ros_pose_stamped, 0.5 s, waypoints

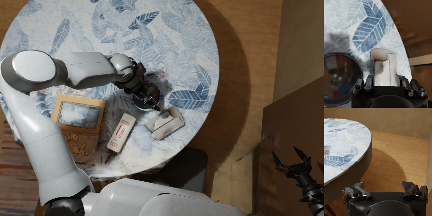R 293 -444 206, 74 32 -59, 40 -92 0, 89. L 388 90 132, -19 -51 -84, -65 -57 50, 49. Camera 154 20 1211, 21 4 -98, 19 -98 0
right_pose: {position: {x: 0.2935, y: -0.4444, z: 0.2059}, orientation: {x: -0.873, y: -0.183, z: -0.442, w: 0.092}}
right_gripper: {position: 0.0894}
left_pose: {position: {x: 0.3876, y: 0.0897, z: 0.1324}, orientation: {x: 0.887, y: -0.364, z: 0.010, w: 0.283}}
left_gripper: {position: 0.0491}

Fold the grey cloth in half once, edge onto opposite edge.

left_pose: {position: {x: 0.3879, y: 0.0909, z: 0.1497}, orientation: {x: 0.890, y: -0.368, z: 0.015, w: 0.269}}
left_gripper: {position: 0.0500}
